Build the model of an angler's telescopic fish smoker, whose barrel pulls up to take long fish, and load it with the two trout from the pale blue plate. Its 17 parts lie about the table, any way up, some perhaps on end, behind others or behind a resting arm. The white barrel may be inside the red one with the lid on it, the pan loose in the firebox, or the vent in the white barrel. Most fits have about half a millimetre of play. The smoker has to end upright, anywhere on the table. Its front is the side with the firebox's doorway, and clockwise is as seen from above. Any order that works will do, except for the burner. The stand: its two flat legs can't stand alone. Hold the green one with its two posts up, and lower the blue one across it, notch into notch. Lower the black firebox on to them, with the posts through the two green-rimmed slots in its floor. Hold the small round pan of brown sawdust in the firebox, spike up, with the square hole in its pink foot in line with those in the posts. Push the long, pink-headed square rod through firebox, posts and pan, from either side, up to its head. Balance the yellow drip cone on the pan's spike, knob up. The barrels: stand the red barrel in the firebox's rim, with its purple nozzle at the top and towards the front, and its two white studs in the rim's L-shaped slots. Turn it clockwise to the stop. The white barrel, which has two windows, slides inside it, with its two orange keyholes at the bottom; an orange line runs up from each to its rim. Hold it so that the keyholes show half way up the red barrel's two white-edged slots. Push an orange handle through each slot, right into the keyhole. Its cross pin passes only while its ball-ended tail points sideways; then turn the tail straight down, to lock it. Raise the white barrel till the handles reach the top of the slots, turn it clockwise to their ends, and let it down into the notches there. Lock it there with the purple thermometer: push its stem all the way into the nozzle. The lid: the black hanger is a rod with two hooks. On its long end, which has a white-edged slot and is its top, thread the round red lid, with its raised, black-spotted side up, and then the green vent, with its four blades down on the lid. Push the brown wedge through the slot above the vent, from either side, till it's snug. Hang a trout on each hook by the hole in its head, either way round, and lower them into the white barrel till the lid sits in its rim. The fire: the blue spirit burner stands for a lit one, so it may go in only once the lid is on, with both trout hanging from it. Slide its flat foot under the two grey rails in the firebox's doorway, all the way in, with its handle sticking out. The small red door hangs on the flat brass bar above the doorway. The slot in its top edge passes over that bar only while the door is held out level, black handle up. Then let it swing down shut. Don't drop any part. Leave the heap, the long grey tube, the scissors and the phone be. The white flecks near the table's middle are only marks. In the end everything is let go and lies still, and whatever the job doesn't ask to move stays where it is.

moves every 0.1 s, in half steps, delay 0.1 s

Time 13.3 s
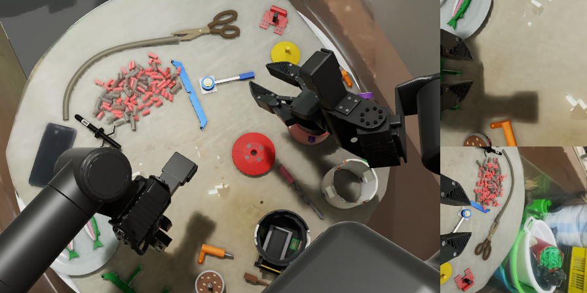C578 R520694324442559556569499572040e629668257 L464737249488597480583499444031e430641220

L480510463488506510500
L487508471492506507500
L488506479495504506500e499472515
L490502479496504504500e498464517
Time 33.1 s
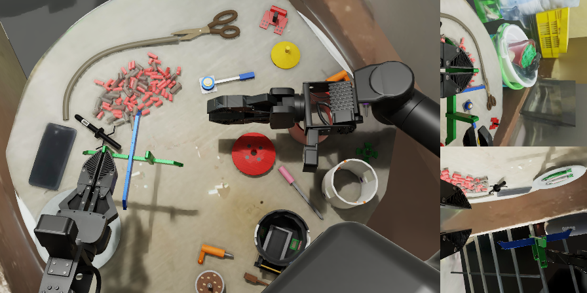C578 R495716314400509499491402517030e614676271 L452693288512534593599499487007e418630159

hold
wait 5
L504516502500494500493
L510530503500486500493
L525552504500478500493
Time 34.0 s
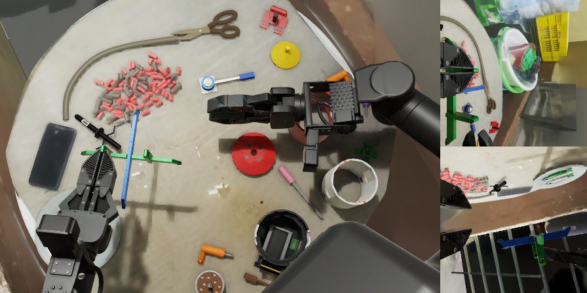C578 R495716314400509500491402517030e614676270 L452697289504534594600501496007e418634162

L529566505500472500493
L529552501499484497493
L528550503499484497493
L519556507500474500493
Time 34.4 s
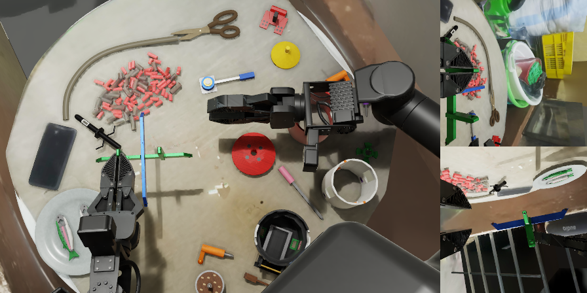C578 R495716314400509500491402517030e614676270 L455706289489534593599501511007e420643170

L527546504499484497493
L524546505501482498493e531562527
L518554509503472499493e547580535
L527546504500482496493
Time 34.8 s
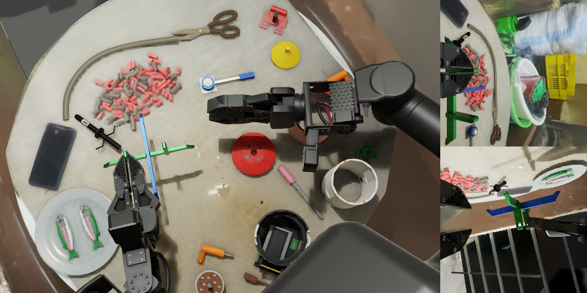C578 R495716314400509500491402517030e614676270 L459717291473534590596501528007e425655177

L525548504499482497493
L516550508502474501493
L523544507500482500493
L518538504500484500493
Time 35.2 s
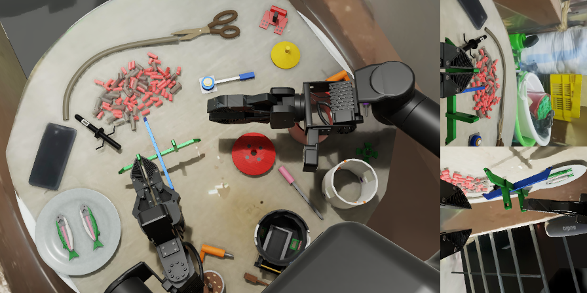C578 R495716314400509500491402517030e614676270 L463727291461535585591501541007e435667184

L513534506502482501493
L520534505501486498493
L512526504501488498493e543534499
L506518505500490500493e537528494
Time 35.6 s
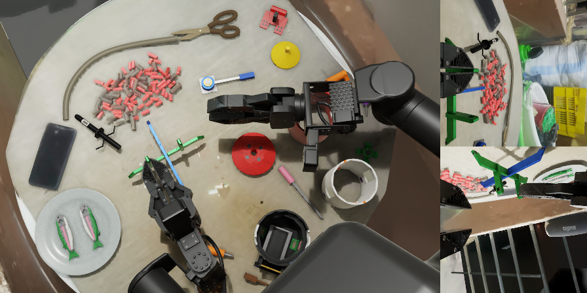C578 R495716314400509500491402517030e614676270 L465733292452534581586500551007e443674187

L508518502500492500493
L507514504500494500493
L505512503501494498493
L504510504503494499493
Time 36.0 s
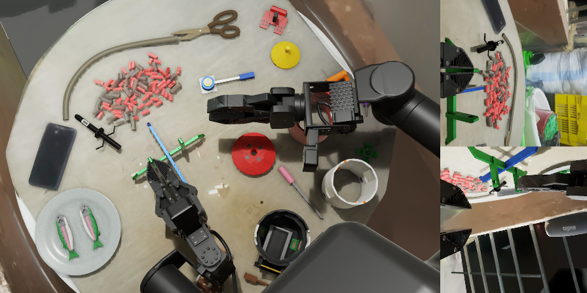C578 R495716314400509500491402517030e614676270 L466737292448535578583500556007e449678187

L505510503502494501493
L507508504e527516491
L505504503e519512489
hold
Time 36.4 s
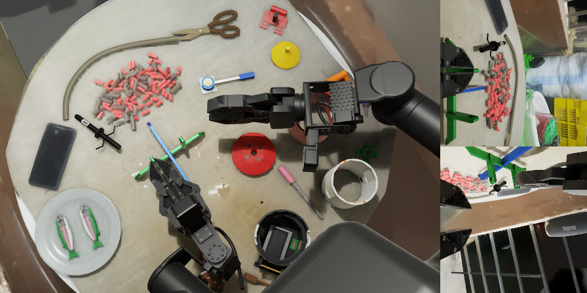C578 R495716314400509500491402517030e614676270 L467738292446534577582500558007e452680187

hold
L501496503
L501496503
L501498503
L501498503
L501498503
L501498503
L501498503
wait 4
L500502500
L500504500
L500506500500498500493
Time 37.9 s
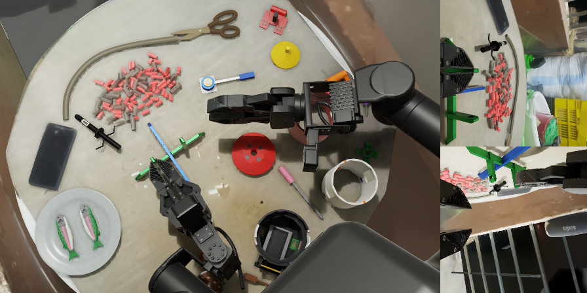C578 R495716314400509500491402517030e614676270 L466738292446534577582500558007e452680187

L501508498
L501504498
Le507504490
Le507504490
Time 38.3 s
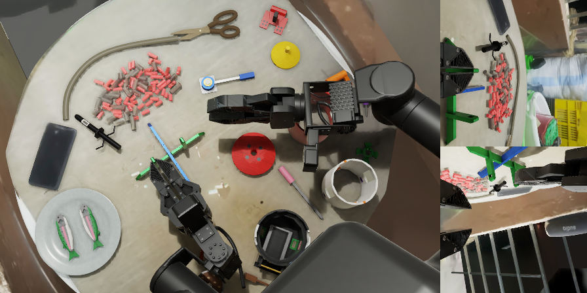C578 R495716314400509500491402517030e614676270 L466739293445534577581500558007e453681187

L502504496
L502502496
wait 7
L498502499500500500517
L498502499500500500517
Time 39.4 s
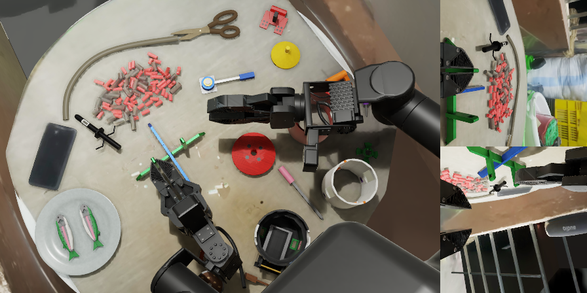C578 R495716314400509500491402517030e614676270 L467739292445534577581500558012e454681186

L498502499500500500515
L500502500498500499506
L499504497
L498502499
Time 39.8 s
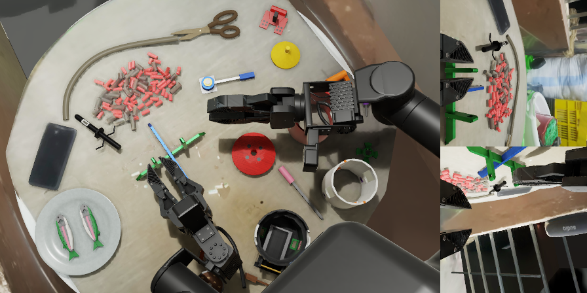C578 R495716314400509500491402517030e614676270 L467739292445534577581500558022e454681186

hold
hold
L506498487
L516494477
L533490461497504501500
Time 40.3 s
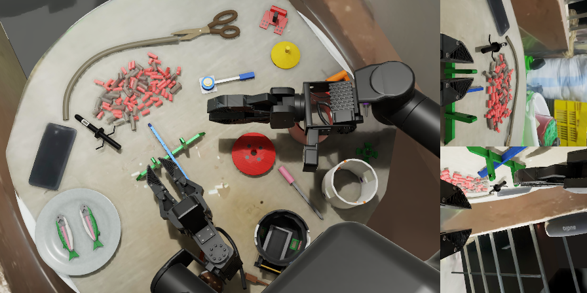C578 R495716314400509500491402517030e614676270 L468737290445534576581500558022e453680183

L542486452494508499500
L546488458485516499506e484492452
L547488468480524499506e476484454
L543488472479526498505
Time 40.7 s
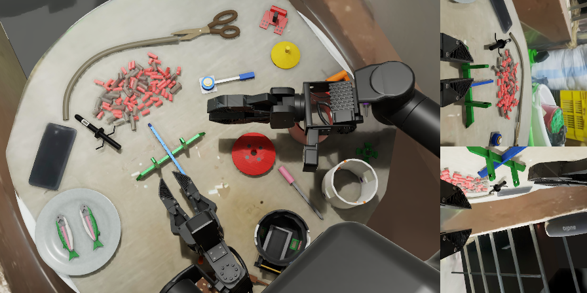C578 R495716314400509500491402517030e614676270 L478735282455543579588506547027e448677178

L543488477476530499500
L544484479476532499500
L543484481478530500500e467474490
L541486480478530500500e474478494
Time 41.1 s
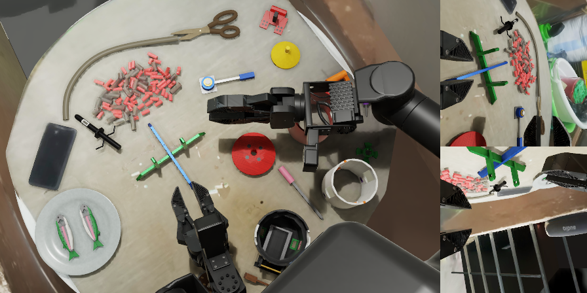C578 R495716314400509500491402517030e614676270 L487733277473557577596513524028e441672176

L542486479479528498500
L538484481479530501500
L540484482478530500500
L538484481478530500500
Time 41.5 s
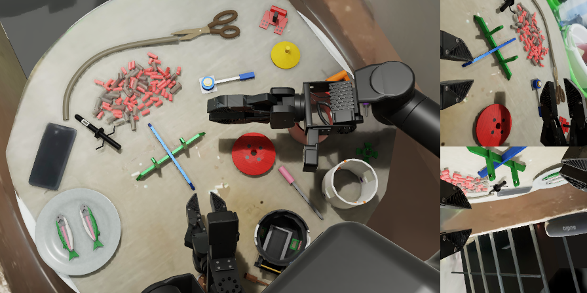C578 R495716314400509500491402517030e614676270 L495731272487569571599514504028e437669178

L539482484479530501500
L541484485479530501500
L541484485480530499500
L539484484479530501500e499494547
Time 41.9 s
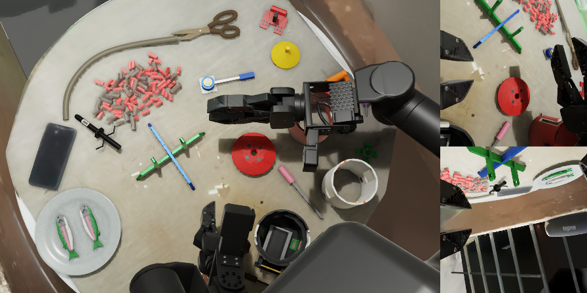C578 R495716314400509500491402517030e614676270 L505729267504581558597512477028e434665188

L539486484479528501500e505496552
L540486487478528500500
L533490487479526501500
L517492497490516502500
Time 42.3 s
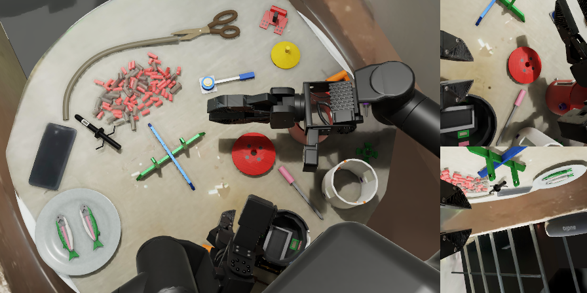C578 R495716314400509500491402517030e614676270 L513726263514589543590507457028e434664198

L513496496490514502500
L517498488488514501500
L516496495491512500500
L513500493491512500500
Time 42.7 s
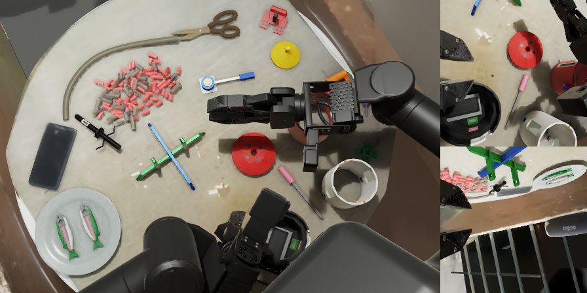C578 R495716314400509500491402517030e614676270 L516725261518592536586503449028e435662205

L512500495493510501500
L510500494493508501500
L511502492493508501500
L510502494493508501500
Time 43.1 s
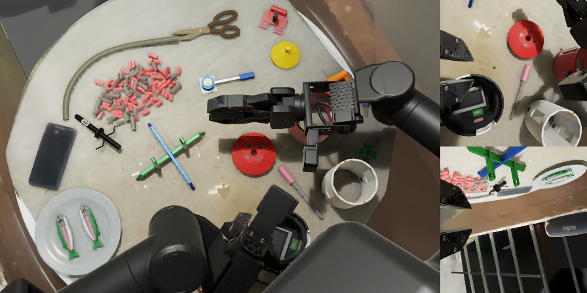C578 R495716314400509500491402517030e614676270 L519725260520593530583501444028e436660209

L510500494493508501500
L504502496
hold
L499504497
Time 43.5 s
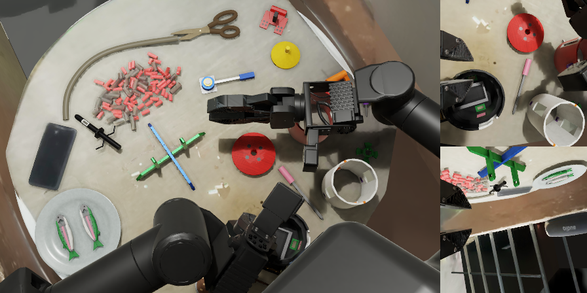C578 R495716314400509500491402517030e614676270 L520725260520594528581500441028e437660212

hold
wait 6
L503518504
L505530507
L505526503
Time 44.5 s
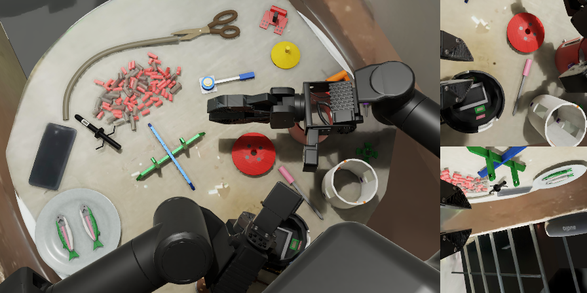C578 R495716314400509500491402517030e614676270 L520729261520594528581500441028e438661212

L505522503
L504522504
L505520503
L505516503
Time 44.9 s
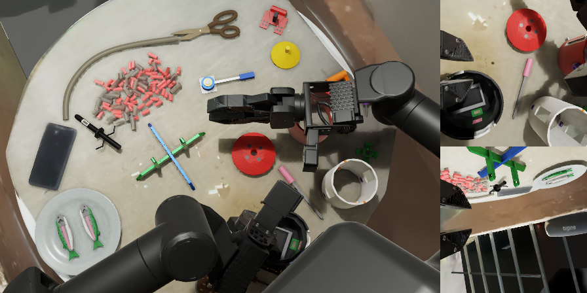C578 R495716314400509500491402517030e614676270 L521732262520594528581500441028e439663211

L504514502499498497500
L503510499
L502510501
L503510504
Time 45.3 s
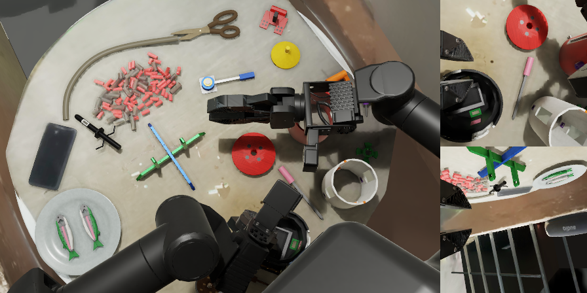C578 R495716314400509500491402517030e614676270 L521734262521594527581499442028e440663211

L503512504
L504506502500500500471
L503502499500500500471
L503500499500500500480
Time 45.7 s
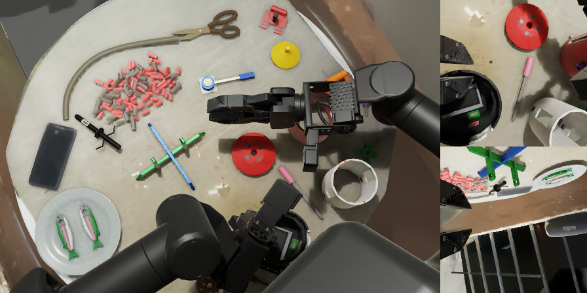C578 R495716314400509500491402517030e614676270 L521736262521594527581499442005e440664211

L500500500500500500495
L500500500500498500495
L500500500500498500495
hold
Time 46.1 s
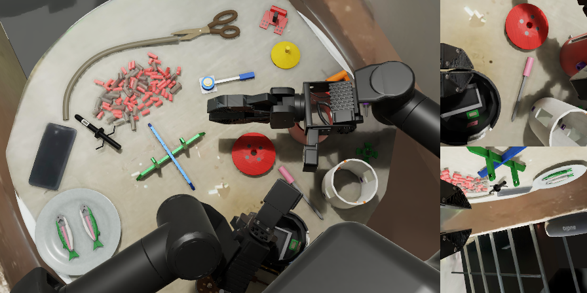C578 R495716314400509500491402517030e614676270 L521736262520594527581499442005e440664211

hold
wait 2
L500488500
L500474500
L496452507
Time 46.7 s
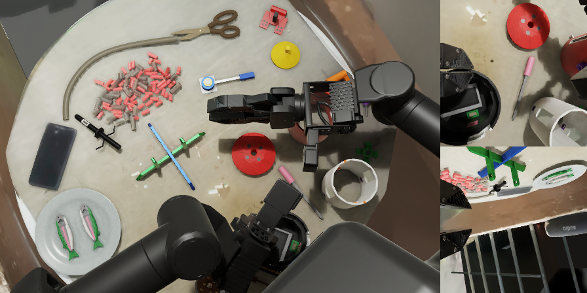C578 R495716314400509500491402517030e614676270 L521733261520594526582498443005e439663212

L489440513502496501495
L467448526504486502495
L448462537504478500495
L451476531502482501495
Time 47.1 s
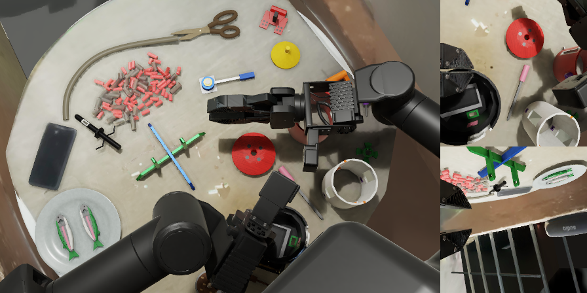C578 R495716314400509500491402517030e614676270 L515724265517594529587499451005e436659211

L452478530502480501495
L442480536502474501495
L445482535502476501495
L445482533502476501495
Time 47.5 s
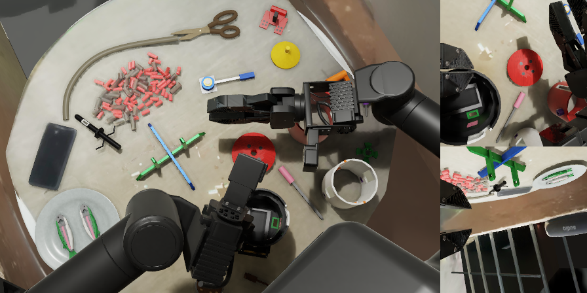C578 R495716314400509500491402517030e614676270 L505721271512594531594499466005e432656208

L440480535500474500495
L445482533502478501495
L445482535502476501495
L440482535500472500495
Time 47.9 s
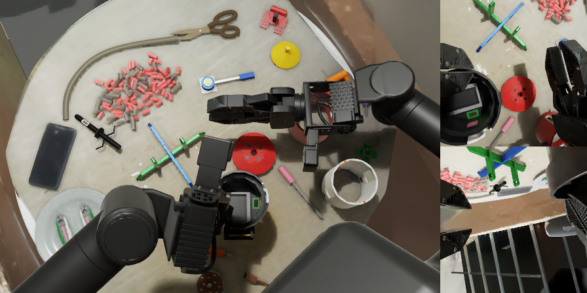C578 R495716314400509500491402517030e614676270 L495718276508594532598498480005e429653206

L445482533502476501495e482472496
L446482531502478501495e481470497
L439482532501474503495
L447486530501478503495
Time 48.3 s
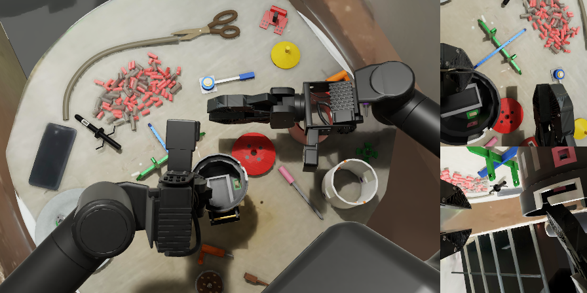C578 R495716314400509500491402517030e614676270 L484716282501594533600499499005e426650205

L448488532502478501495
L440488535502472501495
L446488531502476501495e487476503
L451496531502478501495e490478506
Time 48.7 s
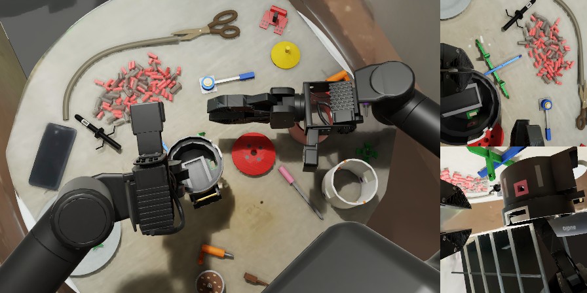C578 R495716314400509500491402517030e614676270 L474714288496594533599499516005e425648204

L440504535501472503495
L451504527501478503495
R500490491507502504508 L464504522502484501495
R500482482514504507508 L467508521503484499495
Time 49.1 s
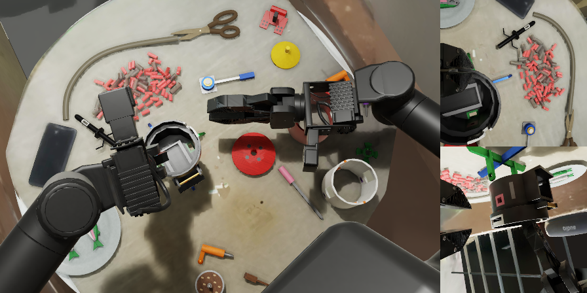C578 R495715314400508500493401515032e615676268 L464715293489594532595500531005e424646205

R500472460524508510506 L479504516500488500495e495486506
R499464448532510512500 L495498506e494480508
R496464433530508511500 L500494504
R495472430529510510500 L498496504
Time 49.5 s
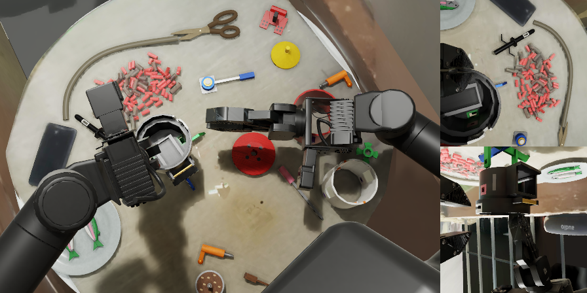C578 R494708305400499507500400494037e618676257 L461716294488594531593501536005e424645206

R496480446519508507500 L501496503
R493490443515506501500 L501496503
R489494436520506496500 L501496503e492482503
R487494422519506498500 L499496502e492478503
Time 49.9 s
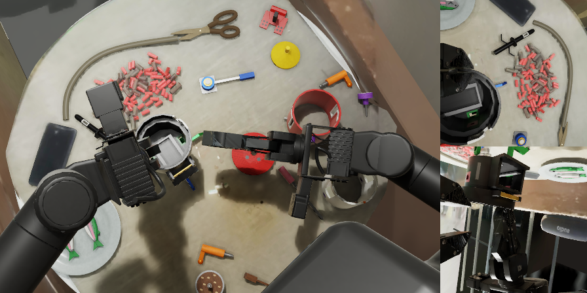C578 R492705292401496513500403475037e621675243 L461716294488594531593500536005e424643206

R487504424518504491500 L496494503
R487514424514502485500 L498496504
R487516428513502484500 L501496503
R490528430512500477500 L501496503
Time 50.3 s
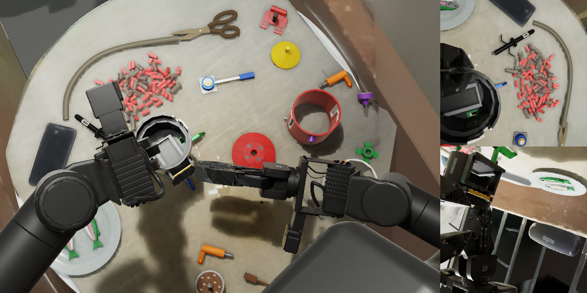C578 R489709278401506515488408464037e622672234 L461716294488594531593501536005e423642207

R493538434511498470500e520480487 L501496503
R496522458507498481500e519486503 L501496503e494482504
R501522467508494479500 L501496503e494480504
R505538471510494467500 L496496503
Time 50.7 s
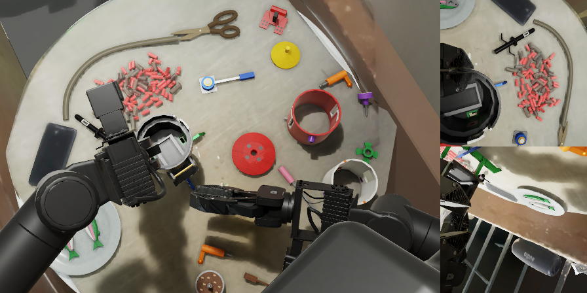C578 R488715271403521515474413458037e625670232 L461716294488594531593500536005e423641207

R511538474511492465500
R514536480511492465500
R520536492513492466500
R521530499513492466500
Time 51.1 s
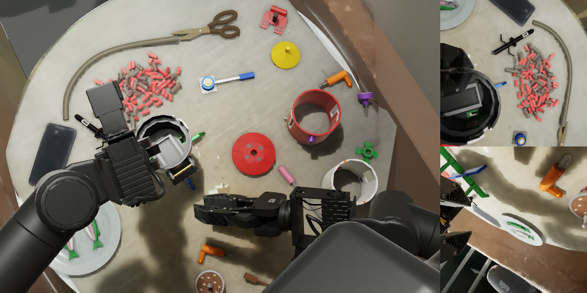C578 R492725267413548513453428449037e626669236 L461716294488594531593500536005e422639208

R527532509513492464500 Le495486502
R529526514513492466500 Le495484502
R534526521513494466500
R537524525513494466500
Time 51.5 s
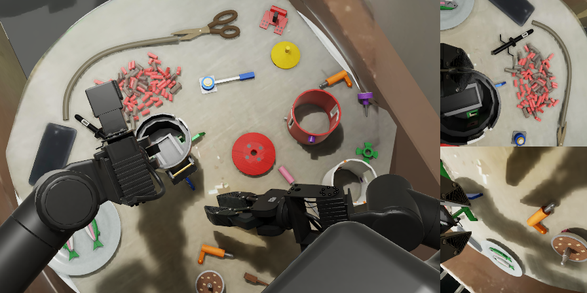C578 R499731269427566513440445443037e626671241 L461716294488594531593500536005e422638208

R544524529513494466500
R547522535513494466500
R553520538511494465500
R555518543510496467500
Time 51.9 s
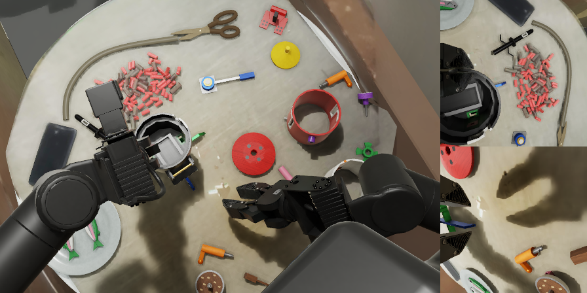C578 R511737275448584516430469436037e623674247 L461716294488594531593500536005e422637208

R534510530508498479500
R538510528505500480500 Le496486500
R555514530503500472500 Le495486502
R550512534503500477500
